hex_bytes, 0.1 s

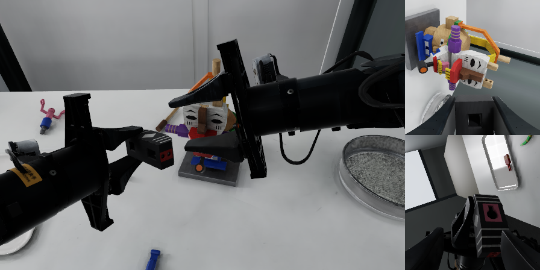R -19 211 272, -94 32 15, 26 91 -33, 50. L -98 251 278, 50 29 81, -4 -93 36, 32. Camera 470, -1 65 76, 100 1 0

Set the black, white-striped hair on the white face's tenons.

8008008008008008007FB7FE8187F47AC80B788FFF
